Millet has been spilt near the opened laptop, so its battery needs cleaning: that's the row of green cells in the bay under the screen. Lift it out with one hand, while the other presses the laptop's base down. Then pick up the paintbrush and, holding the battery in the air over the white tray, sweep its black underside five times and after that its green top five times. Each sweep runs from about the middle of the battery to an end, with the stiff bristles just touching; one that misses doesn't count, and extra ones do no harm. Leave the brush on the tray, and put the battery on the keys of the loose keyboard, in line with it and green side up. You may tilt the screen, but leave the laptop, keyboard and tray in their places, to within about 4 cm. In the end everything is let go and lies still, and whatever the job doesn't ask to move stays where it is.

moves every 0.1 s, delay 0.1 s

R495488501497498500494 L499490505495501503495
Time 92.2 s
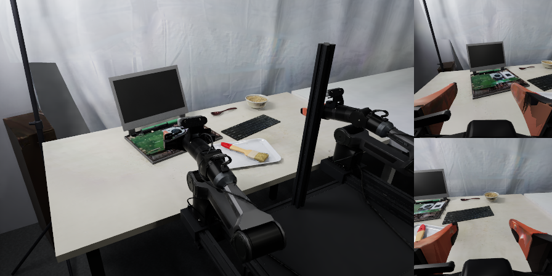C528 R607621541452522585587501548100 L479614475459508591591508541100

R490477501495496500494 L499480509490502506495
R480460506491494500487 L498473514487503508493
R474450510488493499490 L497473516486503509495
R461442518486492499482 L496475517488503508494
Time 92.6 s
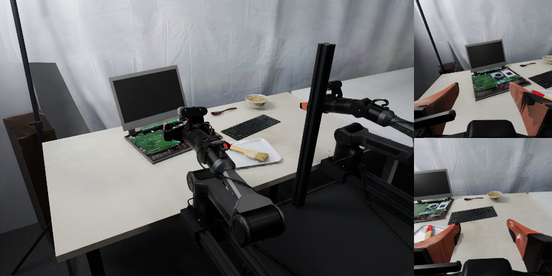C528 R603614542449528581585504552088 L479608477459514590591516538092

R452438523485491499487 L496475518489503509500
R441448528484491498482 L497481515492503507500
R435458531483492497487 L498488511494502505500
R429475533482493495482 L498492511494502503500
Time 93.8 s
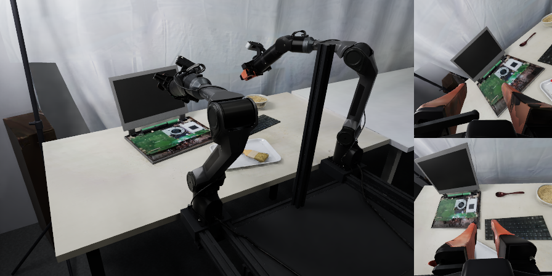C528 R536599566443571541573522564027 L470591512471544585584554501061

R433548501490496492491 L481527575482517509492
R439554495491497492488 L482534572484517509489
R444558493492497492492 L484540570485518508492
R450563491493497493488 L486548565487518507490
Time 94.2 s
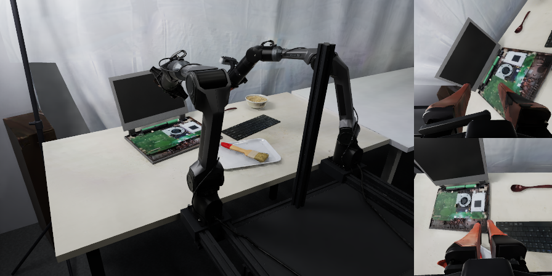C528 R514617566448580530572522565010 L462601537480559579575560474047

R454566491494498493492 L488553561488519506493
R463569494495498494500 L492558556489519505489
R471571498497499496500 L494562553490518505492
R480563503 L495565549492517504491
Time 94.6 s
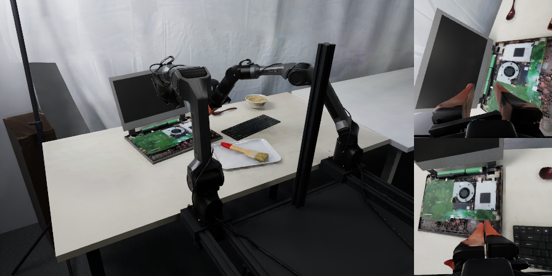C528 R500641562454586522572521566000 L457619557491568573562561451033

R484552506 L497567548493516503494
R488536506 L500563546495512502500
R492525504 L503558545497509500500
R495521502 L506545538498505499500
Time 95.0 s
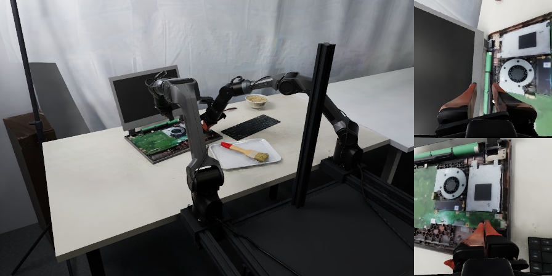C528 R497659563456587521572521566000 L454641572498573568551559438026

R497522501 L507534532499503499500
R498517501 L506518519
R499515500 L505508509
R501515499 L504502503
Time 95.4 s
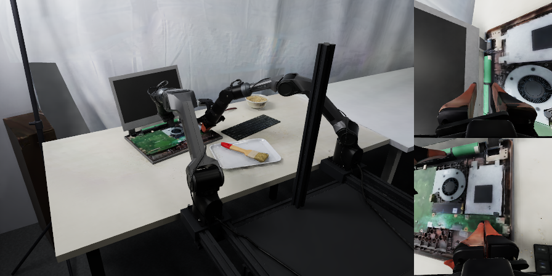C528 R495661564453586522572522566000 L455652582501574568549559435026

R502516499 L503501501
R502516499 L503502501
R502516499 L504503500
R502516499 L503502500
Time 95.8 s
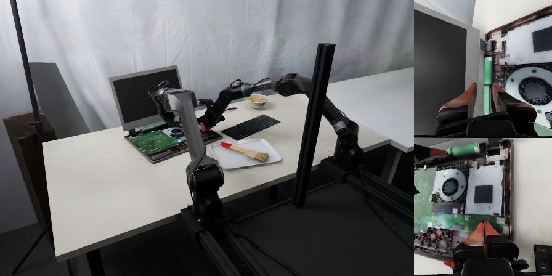C528 R495661564453585522572522566000 L456652582501574568549559435026

R502515499 L502501500
R502515499
R502516499
R502516499
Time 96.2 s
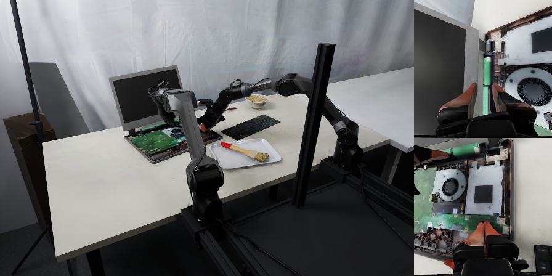C528 R495661564453585522572522566000 L456652582502574567549558435026

R502515499 L502508507500501500500
R502515499 L504516513500502500500
R502516499 L505520516
R502515499 L506521515500503500500
R502515499 L505515511
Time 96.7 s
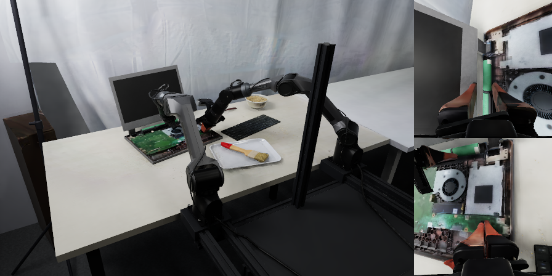C528 R495661564453585522572522566000 L457657586503574567548558434026

R502516499 L503510508
R502516499 L502504505
R502515499 L501501502
R502515499 L501500501500501500474
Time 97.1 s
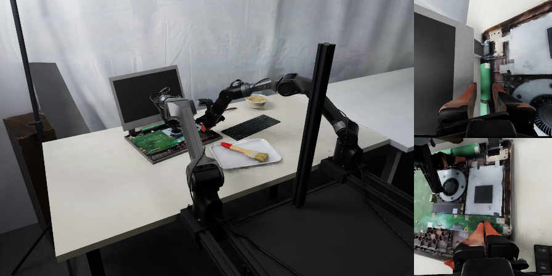C528 R495661564453585522572522566000 L458661589504574568547558434026

R502516499 L501501500500501500474
R502516499 L500499501500500500483
R502515499 L500500501500500500483
R502516499 L500500501500500500483
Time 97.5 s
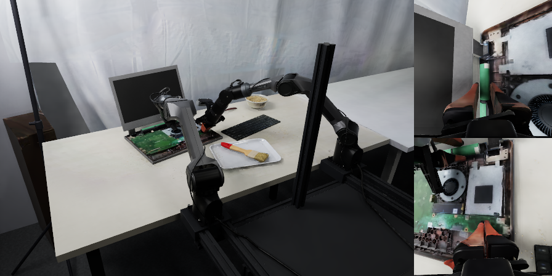C528 R495661564453585523572522566000 L458661588504574567548558433018

R502515499 L500493500
R502514499 L501486499
R502515499 L502478498
R502515499 L502471498
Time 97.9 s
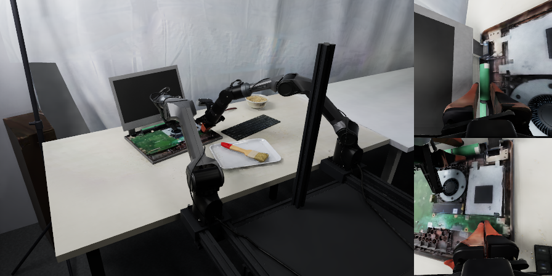C528 R495661564453585523572522566000 L458661588504575566548557433018

R502514499 L501471499
R502514499 L500467500503500501490
R502515499 L500466501504500502490
R502515499 L500467501504500502490
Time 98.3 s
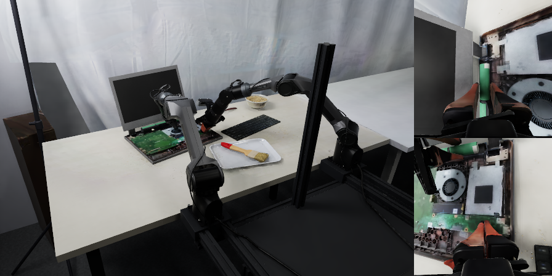C528 R495661564453585523572522566000 L459658587505576565548555432018

R502514499 L500471500503500501490
R502514499 L500475498
R502515499 L500476498
R502515499 L500475499
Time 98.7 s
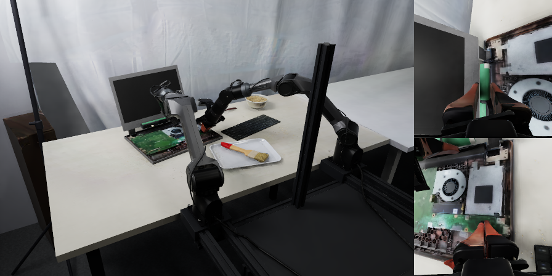C528 R495661564453585523572522566000 L459653587506575565547556432018

R502514499 L500475499503499501490
R502515499 L500478500503499501490
R502515499 L499481500503499501490
R502514499 L498483501503499501490
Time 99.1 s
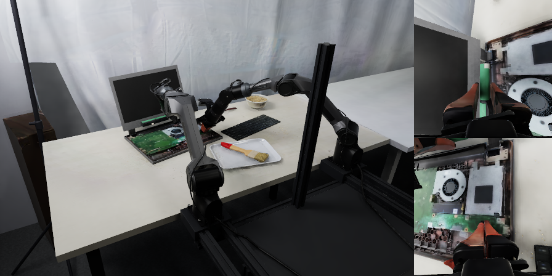C528 R495661564453585523572522566000 L460651586506575566548556432018

R502514499 L498484501
R502514499 L498484501503499502490
R502514499 L498484501503499502490
R502514499 L498486502
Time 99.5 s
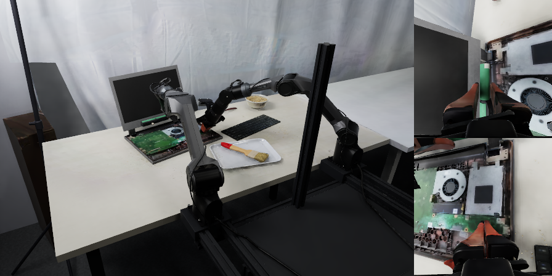C528 R495661564453585523572522566000 L460650586505575566548556432018

R502515499 L498489502
R502514499 L498495502
R502514499 L499498501
R502515499
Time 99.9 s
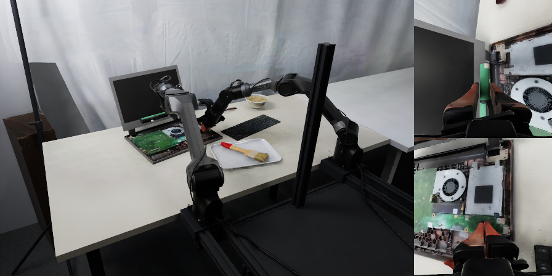C528 R495661564453585523572522566000 L459646587504574567547558434018

R502515499
R502514499
R504501498 L499495484495502503490
R506488497 L498489468490504507490
R512470492499499497500 L498484446484507512490
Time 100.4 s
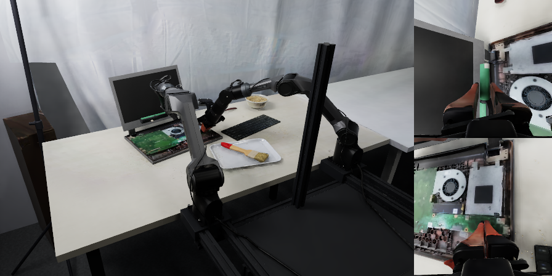C528 R495661564453585523572522566000 L459646584503575566546557432018

R517452488498499496500 L498482431480509516490
R527450475497495492514 L502489426478513520490
R535457464496492489510 L506497427477516522490
R543476454495489486516 L511505433477520523490
